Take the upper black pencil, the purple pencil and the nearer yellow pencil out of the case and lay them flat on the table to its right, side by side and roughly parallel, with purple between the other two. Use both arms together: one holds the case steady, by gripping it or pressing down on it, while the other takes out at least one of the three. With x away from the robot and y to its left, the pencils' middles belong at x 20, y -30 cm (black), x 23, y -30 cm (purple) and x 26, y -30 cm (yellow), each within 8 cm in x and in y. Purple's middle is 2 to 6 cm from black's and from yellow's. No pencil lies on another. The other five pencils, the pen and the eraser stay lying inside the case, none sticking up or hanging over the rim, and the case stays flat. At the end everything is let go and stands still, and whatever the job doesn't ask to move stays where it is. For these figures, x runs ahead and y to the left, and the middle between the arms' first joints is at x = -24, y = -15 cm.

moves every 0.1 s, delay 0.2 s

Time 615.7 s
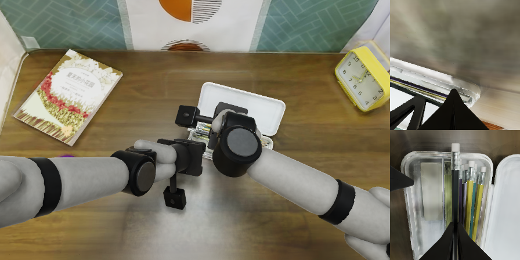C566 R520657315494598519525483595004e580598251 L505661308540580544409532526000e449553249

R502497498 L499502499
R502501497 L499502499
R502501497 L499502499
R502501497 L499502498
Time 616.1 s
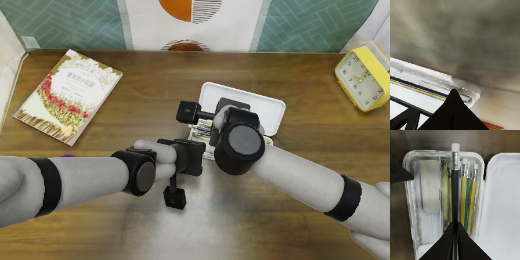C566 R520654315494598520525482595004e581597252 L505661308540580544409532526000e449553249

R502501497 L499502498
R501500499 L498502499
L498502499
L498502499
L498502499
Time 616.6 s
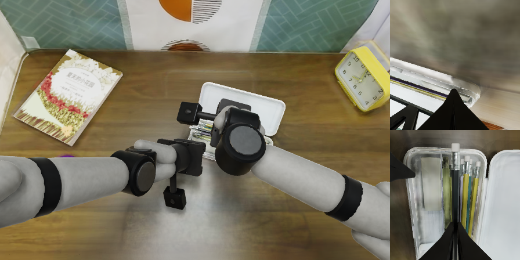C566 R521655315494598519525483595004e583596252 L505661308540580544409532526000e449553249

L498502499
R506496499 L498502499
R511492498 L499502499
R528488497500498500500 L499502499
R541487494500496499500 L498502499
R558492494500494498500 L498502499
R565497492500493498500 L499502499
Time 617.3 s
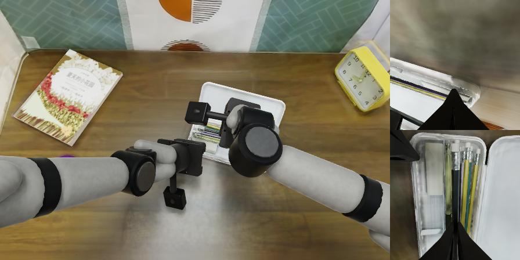C566 R531649312493598518520484597004e595593249 L505661308540580544409532526000e449553249

R569502492500493497500 L499502499
R568510488499493497500 L499502499
R564516487499492498500 L499502499
R563519489500493498500 L499502499
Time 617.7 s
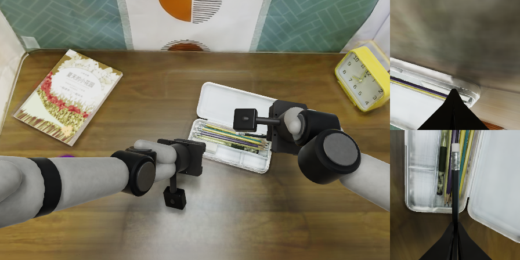C566 R553648309493598517509484598004e613590241 L505661308540580544409532526000e449553249

R552524489499495498500 L499502498
R543527490499496498500 L499502498
R527527493 L499502499
R519527495 L498502499
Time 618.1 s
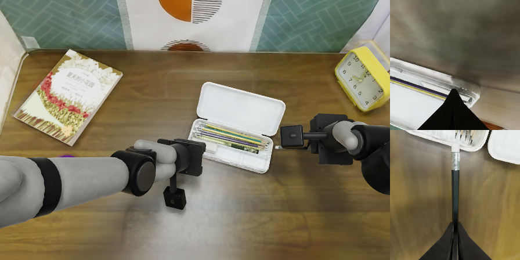C566 R575657305493598516499484599004e626588229 L505661308540580544409532526000e449553249

R509521498 L498502499
R505514499 L498502499
R501506502 L498502499
R500503502 L498502499
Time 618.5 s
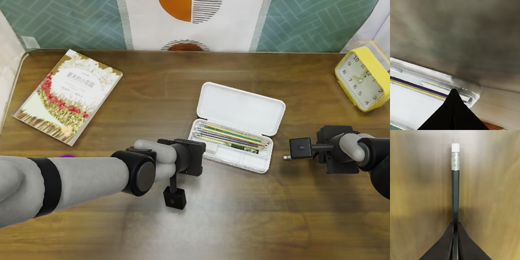C566 R579663304494599515499485599004e628589226 L505661308540580544409532526000e449553249

R500502502 L499502499
R500501502 L499502499
R500501502 L499502499
R500502502 L499502499
R500501501 L499502498
L499502498
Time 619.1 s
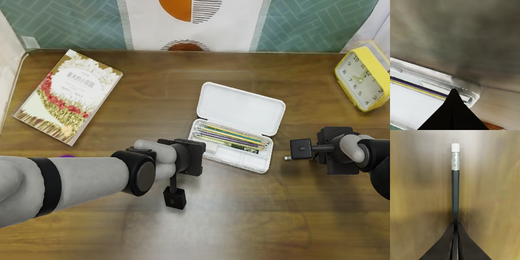C566 R579664304494599515499484599004e628589225 L505661308540580544409532526000e449553249

L498502499
L498502499
R500500500500500500516 L498502499
R499500500500500500516 L498502499
R500500500500500500511 L498502499
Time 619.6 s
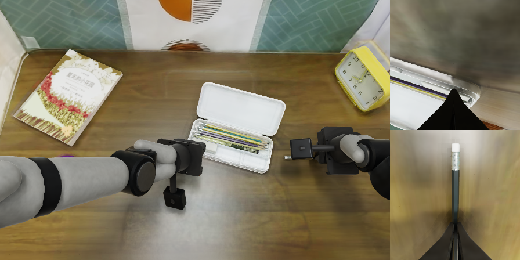C566 R579664304494599516500484599014e628590225 L505661308540580544409532526000e449553249

L498502499
L499502499
L499502499
L499502499
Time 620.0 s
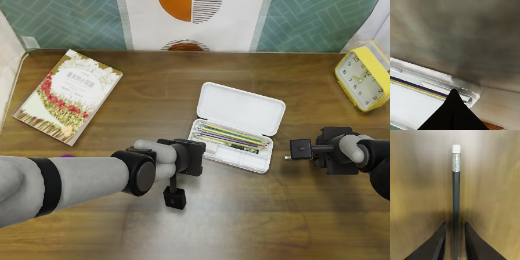C566 R579664304494599516500484599020e628589225 L505661308540580544409532526000e449553249

R499492501 L499502499
R498485501 L499502499
R484473501500502500500 L499502499
R472465503500504500500 L499502498
R451468505501505502495 L499502498
R438472508501507502495 L499502499
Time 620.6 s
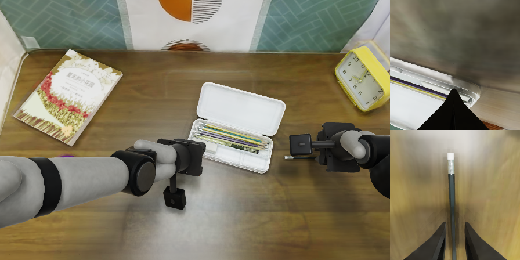C566 R574656304495599515503485599020e625589229 L505661308540580544409532526000e449553249

R430481508500507502492 L498502499
R431486512501508502495 L498502499
R431492513502508503500 L499502499
R430497511501507503500 L499502499
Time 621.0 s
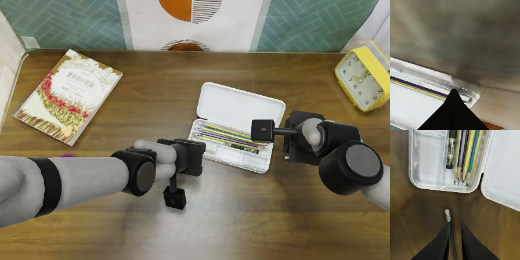C566 R550649307496598517515484597010e610591242 L505661308540580544409532526000e449553249

R439505510500505502500 L499502499
R446510511500504502500 L499502499
R464516510 L499502499
R475521506 L499502498
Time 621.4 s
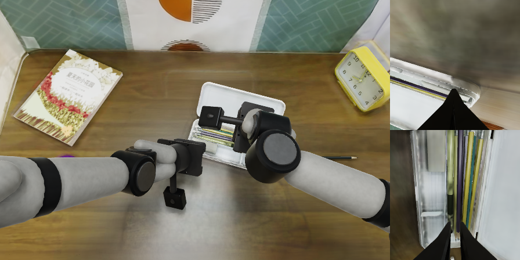C566 R527652313495598518524483596010e591595250 L505661308540580544409532526000e449553249

R489517506 L499502498
R496513504 L498502499
R497505502 L498502499
R498501500 L498502499
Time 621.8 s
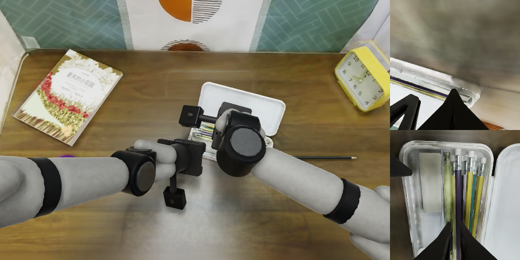C566 R521659315495598518525484596010e581599251 L505661308540580544409532526000e449553249

L498502499
L498502499
L498502499
L498502499
L498502499
L498502499
R500502502 L499502499
R500504503 L499502499
R500505503 L499502499
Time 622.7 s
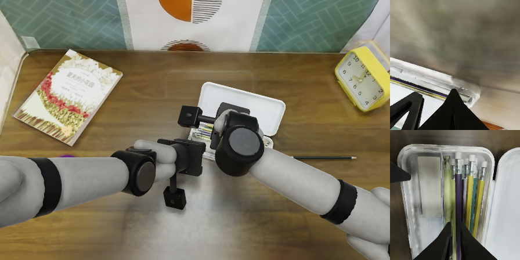C566 R521659315494598518525484595010e580599250 L505661308540580544409532526000e449553249

R499505502 L499502499
R499503501 L499502498
L499502498
L498502499
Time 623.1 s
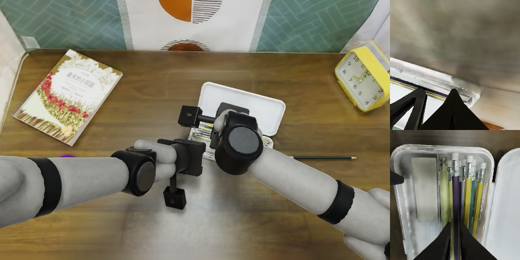C566 R521661316494598518525484595010e580600250 L505661308540580544409532526000e449553249

L498502499
L498502499
L498502499
L499502499
L499502499
L499502499
R500501501 L499502499
R500502501 L499502499
R500503500 L499502499
R500503500 L499502498
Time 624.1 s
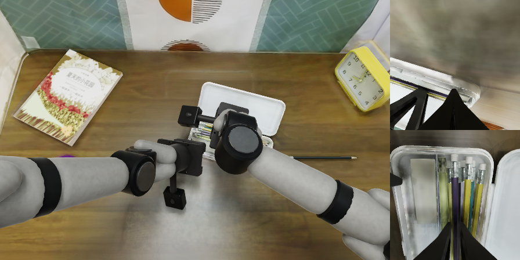C566 R521661316494598518525484595010e579600250 L505661308540580544409532526000e449553249

R500502500 L499502498
R499501500 L499502499
L498502499
L499502499
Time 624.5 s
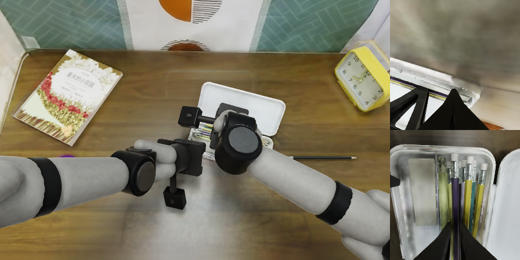C566 R521662316494598518525484595010e579601250 L505661308540580544409532526000e449553249

L499502499
L499502499
L499502499
L499502499
L499502498
R500500500500500500495 L499502498
R500500501501500500495 L499502499
R500500500500500500495 L498502499
L498502499
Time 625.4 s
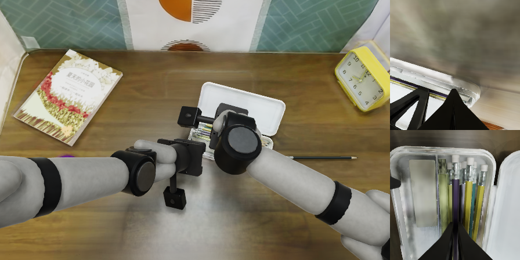C566 R521662316494598518525483595004e579601250 L505661308540580544409532526000e449553249

L499502499
R500498500500500500506 L499502499
R501496499 L499502499
R501492498 L499502499
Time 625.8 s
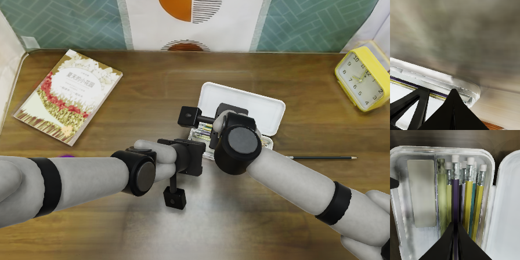C566 R521662316494598519525483595004e579600250 L505661308540580544409532526000e449553249

R502487500 L499502499
R503485500 L499502499
R504486499 L499502498
R504492499 L499502498
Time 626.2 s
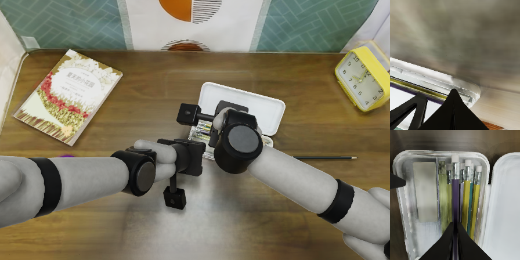C566 R520658316493598519525483595004e580599251 L505661308540580544409532526000e449553249

R503498500 L498502499
R502501499 L498502499
R502501498 L499502499
R502501498 L499502499
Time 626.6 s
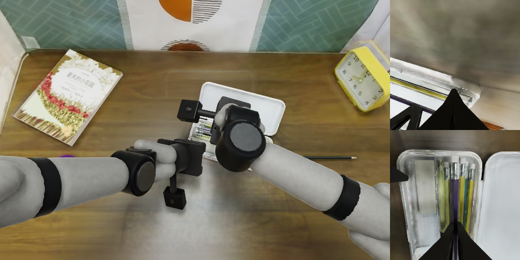C566 R520655317494598519525483595004e581598251 L505661308540580544409532526000e449553249

R502501498 L499502499
L499502499
L499502498
L499502498
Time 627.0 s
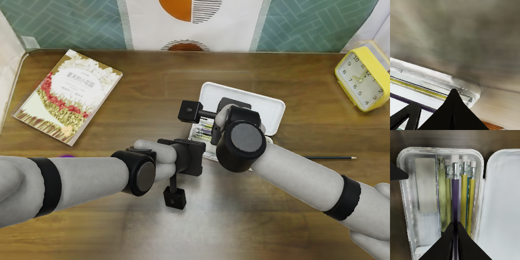C566 R521656316494598518525484595004e582597252 L505661308540580544409532526000e449553249

L498502499
L498502499
R505496500 L499502499
R510492500 L499502499
R527488500500498499500 L499502499
R539486499500496499500 L499502499
R555490499501494499500 L499502498
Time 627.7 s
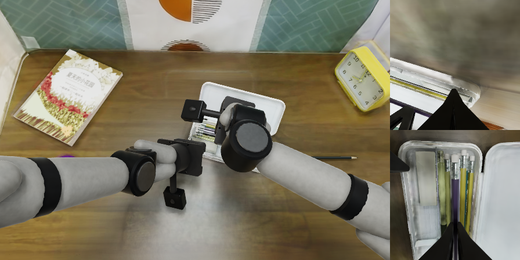C566 R525652315493598518524484596004e588596251 L505661308540580544409532526000e449553249

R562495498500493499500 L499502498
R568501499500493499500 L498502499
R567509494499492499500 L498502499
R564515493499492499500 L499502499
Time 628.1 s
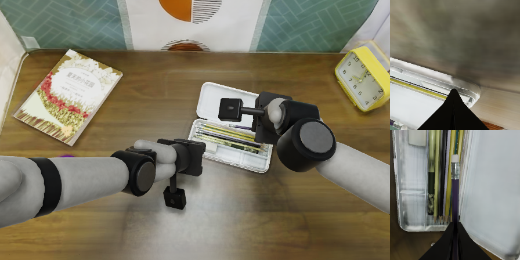C566 R546648315491598518513483598000e606592245 L505661308540580544409532526000e449553249

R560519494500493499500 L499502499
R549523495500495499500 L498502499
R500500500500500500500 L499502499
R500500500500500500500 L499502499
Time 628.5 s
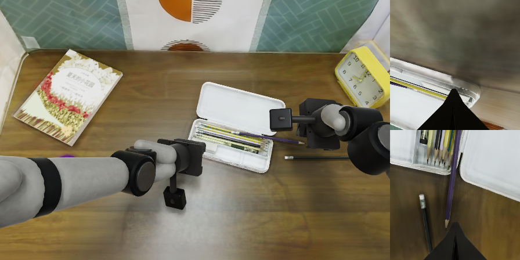C566 R570654313491598516504484599000e621590235 L505661308540580544409532526000e449553249

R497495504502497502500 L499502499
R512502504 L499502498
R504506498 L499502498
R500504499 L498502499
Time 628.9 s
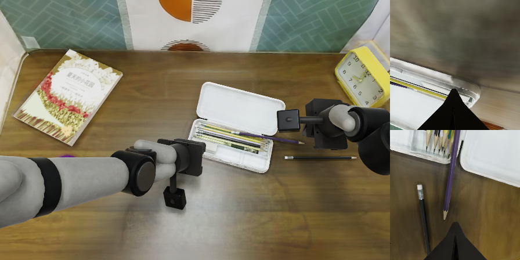C566 R569652314490598517502483599000e622590233 L505661308540580544409532526000e449553249

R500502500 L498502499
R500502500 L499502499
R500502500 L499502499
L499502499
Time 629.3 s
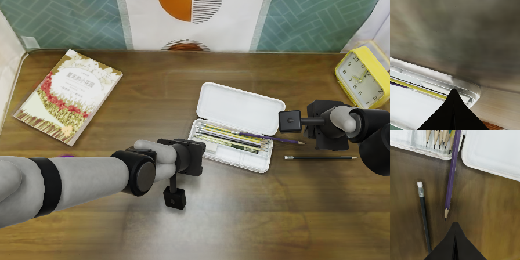C566 R569652314490598517502483599000e622590233 L505661308540580544409532526000e449553249

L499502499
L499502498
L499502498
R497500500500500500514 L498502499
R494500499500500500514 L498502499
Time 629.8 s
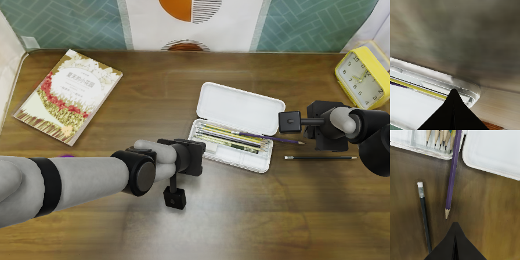C566 R569653314490598517502483599000e622591233 L505661308540580544409532526000e449553249

R487501497500504499508 L498502499
R480500496501508499500 L499502499
R475499498501509500500 L498502499
R477498502501510500500 L499502499
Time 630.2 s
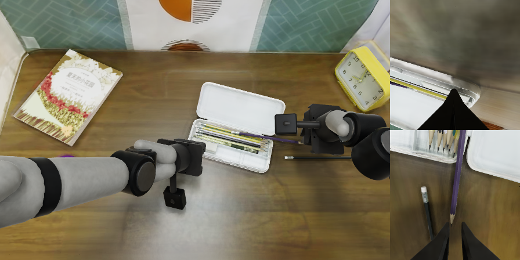C566 R566655311492598516509484598013e620592234 L505661308540580544409532526000e449553249

R482501504501506500500 L499502499
R486503505501502500500 L499502499
R493502506 L499502499
R496501505 L499502498
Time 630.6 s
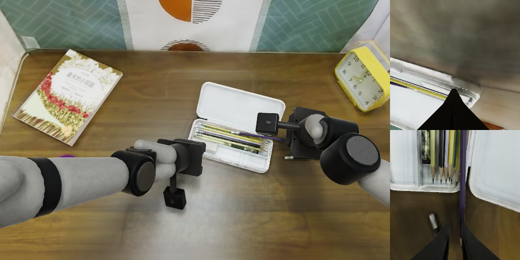C566 R559657312493598517518484597013e614595237 L505661308540580544409532526000e449553249

R498499505 L499502498
R499498504 L499502499
R499497503 L498502499
R499497503 L499502499
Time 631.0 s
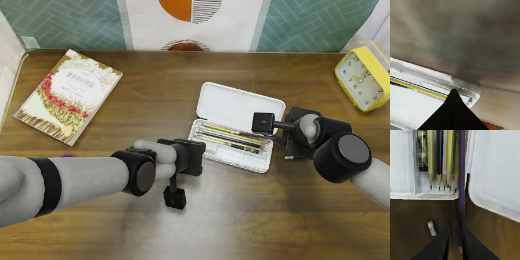C566 R558658312494598517519484597013e613596238 L505661308540580544409532526000e449553249

R499497503 L499502499
R499497502 L499502499
R499497502 L499502499
R500498502 L499502499
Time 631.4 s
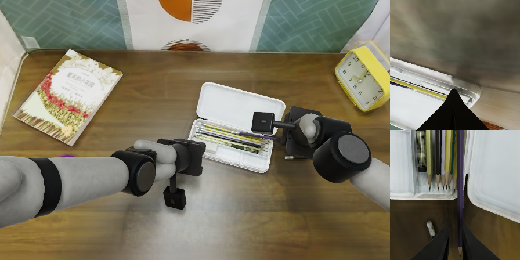C566 R558658312494598518519484597013e612596238 L505661308540580544409532526000e449553249

L499502498
L499502498
L498502499
R500503501 L498502499
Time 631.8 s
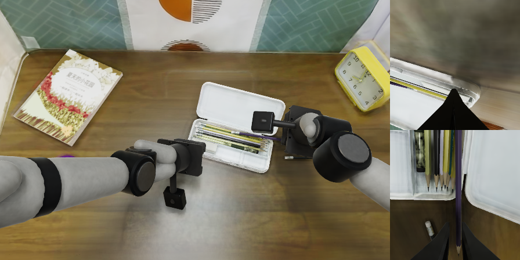C566 R558657313494598518518483597013e612596238 L505661308540580544409532526000e449553249

R500505502 L499502499
R500508502 L499502499
R500508502 L499502499
R500507501 L499502499
R500507499 L499502499
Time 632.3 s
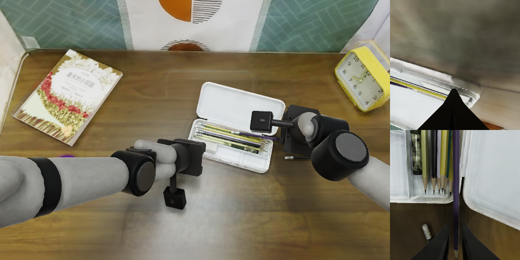C566 R558659314494598519518483597013e611597238 L505661308540580544409532526000e449553249

R501505499 L499502498
R501503499 L499502498
R501503499 L499502499
R501503499 L498502499
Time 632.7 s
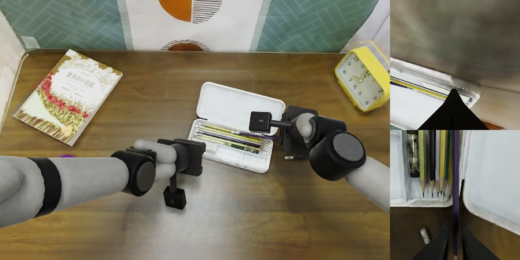C566 R558660314494598519518483597013e611597238 L505661308540580544409532526000e449553249

R501502499 L499502499
R501502499 L499502499
L499502499
L499502498
R500500500499500500495 L499502498
R500500500499500500495 L498502499
R499500500500500500495 L498502499
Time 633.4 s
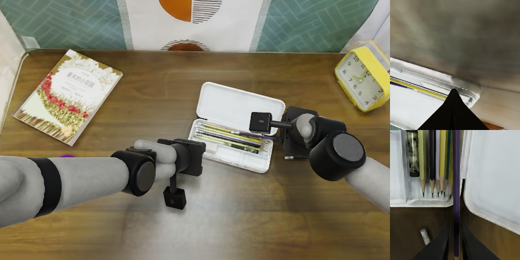C566 R558660314494598518518483597008e611598238 L505661308540580544409532526000e449553249

R498499499500500500495 L499502499
R499499500500500500495 L499502499
R500499500500500500495 L499502499
R500500500500500500506 L499502499
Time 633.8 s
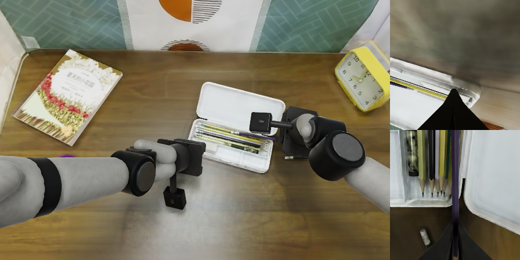C566 R558660314494598518518483597005e611597238 L505661308540580544409532526000e449553249

L499502499
R500498499 L499502499
R500496499 L499502498
R501491500 L499502498
R503488500 L499502499
R503485500 L498502499
R505486499 L499502499
R504491499 L499502499
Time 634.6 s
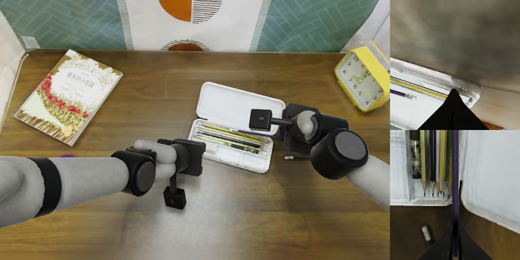C566 R557655314493598519518483597005e612596239 L505661308540580544409532526000e449553249

R503497499 L499502499
R503501498 L499502499
R502501498 L499502498
R502501498 L499502498
